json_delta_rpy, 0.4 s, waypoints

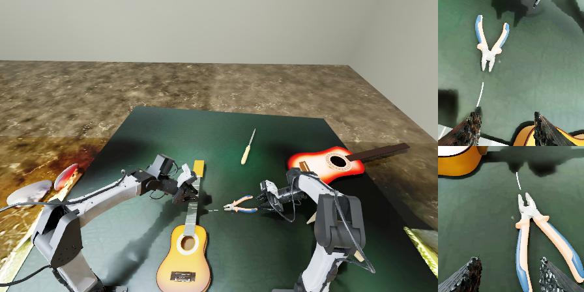R 324 -240 105, -1 83 -56, 100 -2 -6, 45. L 316 31 170, 0 -81 -59, -92 -23 32, 42. Camera -77 -66 857, 70 1 -71, 2 -100 1

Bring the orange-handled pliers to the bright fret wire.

{"right": {"position": {"x": -3.3, "y": -3.3, "z": 0.8}, "rotation": {"roll": -1.3, "pitch": -0.5, "yaw": 1.3}, "grip": 0.49}, "left": {"position": {"x": 0.3, "y": -0.2, "z": 0.2}, "rotation": {"roll": -0.1, "pitch": -0.1, "yaw": 0.0}, "grip": 0.44}}
